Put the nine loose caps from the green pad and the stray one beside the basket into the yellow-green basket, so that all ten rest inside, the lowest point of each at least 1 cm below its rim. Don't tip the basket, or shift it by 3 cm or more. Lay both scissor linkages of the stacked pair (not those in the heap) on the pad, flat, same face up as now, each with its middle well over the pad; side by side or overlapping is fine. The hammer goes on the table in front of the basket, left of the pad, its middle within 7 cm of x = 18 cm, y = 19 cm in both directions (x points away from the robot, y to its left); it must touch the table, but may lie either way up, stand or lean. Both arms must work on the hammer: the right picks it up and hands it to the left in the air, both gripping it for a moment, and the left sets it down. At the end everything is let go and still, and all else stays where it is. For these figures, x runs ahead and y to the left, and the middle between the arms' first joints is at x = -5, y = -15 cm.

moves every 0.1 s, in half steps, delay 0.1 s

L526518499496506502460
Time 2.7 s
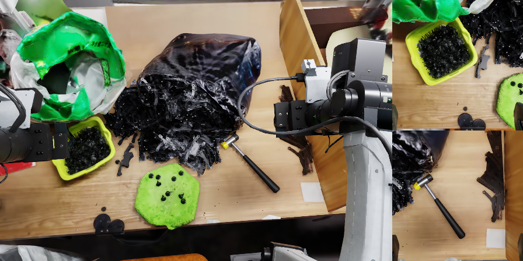C561 R556620328497589546600500507098 L425616316492588546600505509098

L551536498492512501460
L587560498485526504460
L605570497483534506478
L620582494477544507490
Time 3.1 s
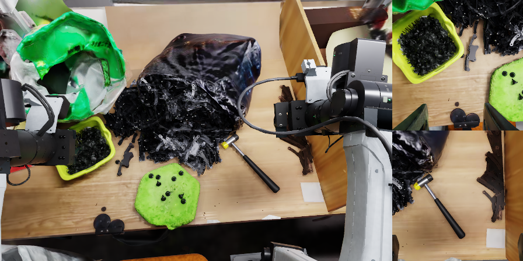C561 R556620328497589546600500507098 L434622316496591541600504499047

L620586494473550509500
L615598498471552511500
L611612501469552510500
L595622499473546509500
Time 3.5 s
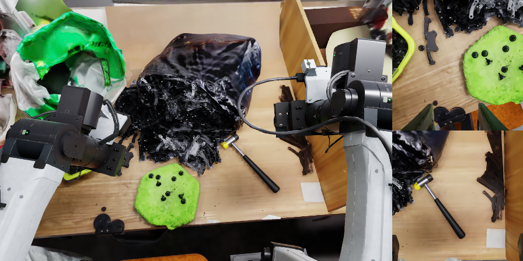C561 R556620328497589546600500507098 L456637314504596527595505469037

L583622498477542507500
L561606495485528504500
L547592496494516503500
L527554495498506502500
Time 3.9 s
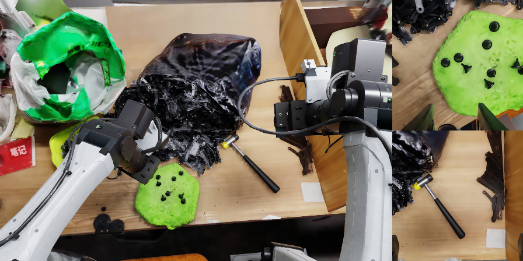C561 R556620328497589546600500507098 L472660314504599512585503447037

L513526495
L506508501
L506504503
L506504503
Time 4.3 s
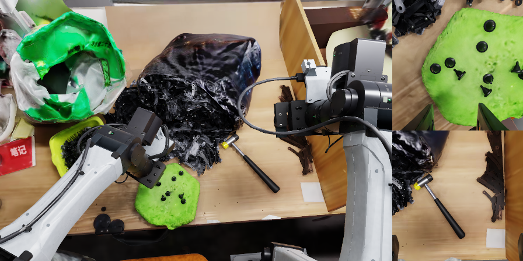C561 R556620328497589546600500507098 L474665313504599511584503446037

L506504503
L504504502
L502504500
hold
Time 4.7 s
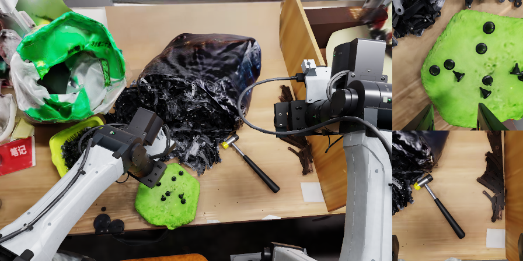C561 R556620328497589546600500507098 L474665313504599511584503446037

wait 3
L523516507493500505500
L545534512487500508500
L562550520482500512500
L565550528484498512500
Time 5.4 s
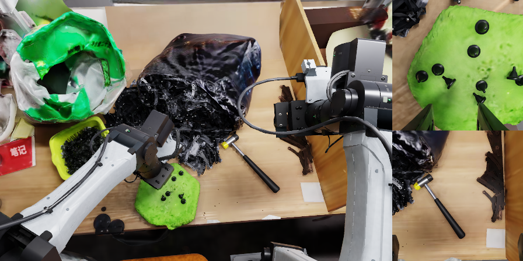C561 R556620328497589546600500507098 L479672312500600503583502444037

L547548528493496507500
L528550521
L512536518504494498500
L500534504
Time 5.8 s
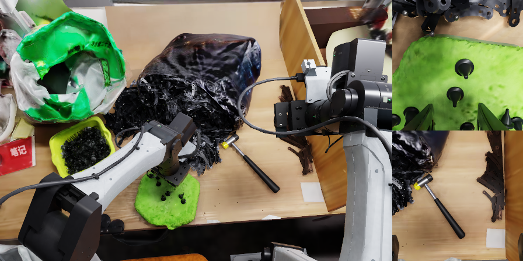C561 R556620328497589546600500507098 L486682316496600498583502444037

L496524498
L496512498
hold
hold
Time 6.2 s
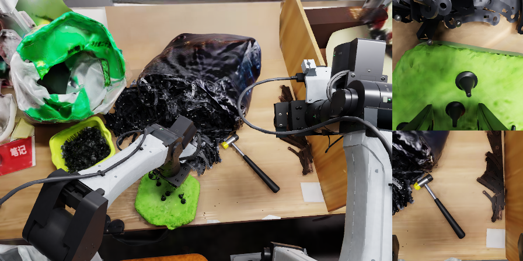C561 R556620328497589546600500507098 L486685316496600498583502445037

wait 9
L498502500500500500475
L498502500500500500475
L498502498500500500489
hold
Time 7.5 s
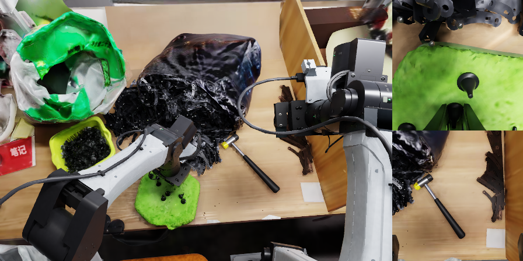C561 R556620328497589546600500507098 L486685316496600499583503445014

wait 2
L501472506
L505442513
L462422528508512503500
L425412549522522501500
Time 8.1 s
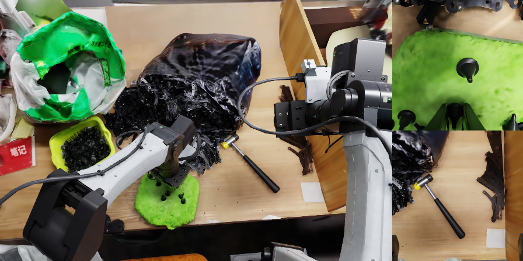C561 R556620328497589546600500507098 L485683315493600495583503445014

L373426551534540506500
L348438544543558509500
L335460534546574518500
L333470532545582526500
